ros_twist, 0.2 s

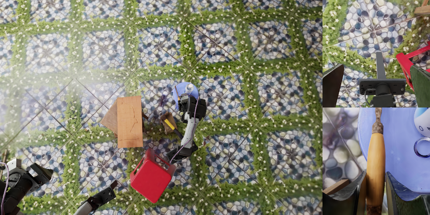R 308 -506 192, 74 -14 -65, -22 -97 -5, 24. L 273 350 686, 46 -1 -89, 1 -100 2, 87. Camera 165 -240 1483, 15 -8 -99, -49 -87 0

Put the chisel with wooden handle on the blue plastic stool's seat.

right_twist: {linear: {x: -0.001, y: -0.002, z: -0.027}, angular: {x: 0.00, y: -0.01, z: -0.04}}
right_gripper: {position: 0.000}
left_twist: {linear: {x: 0.000, y: 0.000, z: 0.000}, angular: {x: 0.00, y: 0.00, z: 0.00}}
left_gripper: {position: 0.087}
